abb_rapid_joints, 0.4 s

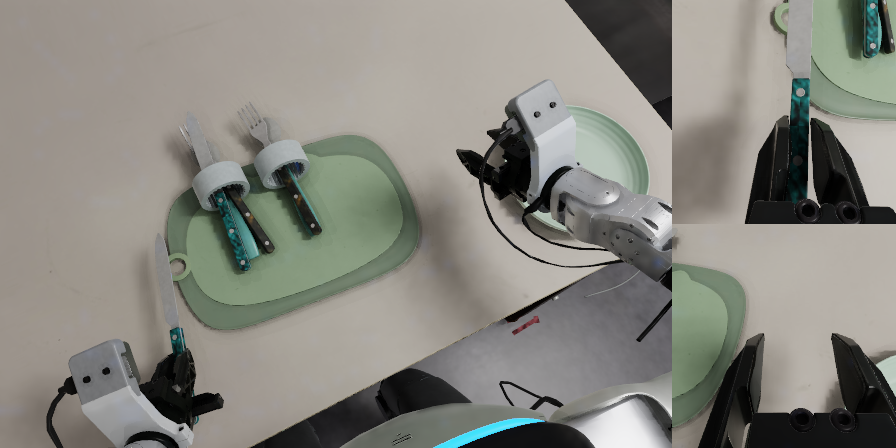R joints 3 -81 11 -18 83 17 -8, 322 -246 104, 85 17 -50, 19 -98 -1, 44. L joints 27 101 -21 -48 -96 -11 26, 226 172 62, 72 -24 -65, -11 -97 23, 13. Camera 86 39 675, 34 -14 -93, -38 -92 0
T_ROB_R: MoveAbsJ [3.1,-81.0,11.2,-18.0,83.1,17.4,-7.6], vmax, fine, tool0;
T_ROB_R: g_MoveTo 43.6;
T_ROB_L: MoveAbsJ [26.5,100.6,-20.7,-47.9,-95.5,-11.4,26.1], vmax, fine, tool0;
T_ROB_L: g_MoveTo 13.3;

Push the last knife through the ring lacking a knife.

T_ROB_L: MoveAbsJ [16.6,91.5,-21.0,-49.9,-101.1,-2.3,24.2], vmax, fine, tool0;
T_ROB_L: g_MoveTo 0.0;
